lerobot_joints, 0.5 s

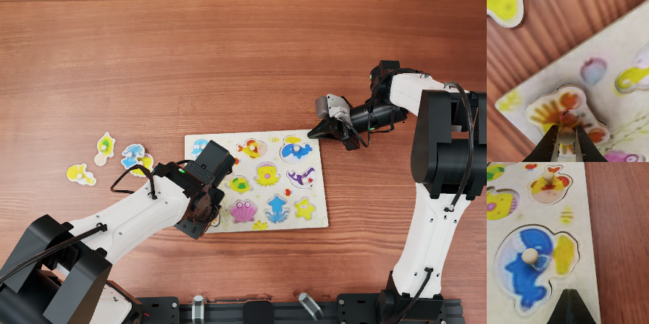R joints -3 132 81 -50 -55 -98, 372 -133 21, -6 83 -56, 100 2 -8, 0. L joints -37 89 42 -40 1 -94, 195 107 29, 4 -5 -100, 84 -53 6, 10. Camera 12 19 880, 33 0 -94, -2 -100 -1
{"right_j1.pos": -3.0, "right_j2.pos": 132.3, "right_j3.pos": 81.2, "right_j4.pos": -50.4, "right_j5.pos": -55.5, "right_j6.pos": -98.0, "right_grip.pos": 0, "left_j1.pos": -36.6, "left_j2.pos": 89.3, "left_j3.pos": 42.2, "left_j4.pos": -39.7, "left_j5.pos": 0.8, "left_j6.pos": -93.6, "left_grip.pos": 11}

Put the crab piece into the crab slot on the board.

{"right_j1.pos": -2.9, "right_j2.pos": 133.9, "right_j3.pos": 80.2, "right_j4.pos": -50.3, "right_j5.pos": -50.2, "right_j6.pos": -97.6, "right_grip.pos": 0, "left_j1.pos": -37.3, "left_j2.pos": 91.0, "left_j3.pos": 42.6, "left_j4.pos": -39.4, "left_j5.pos": 0.9, "left_j6.pos": -93.6, "left_grip.pos": 0}
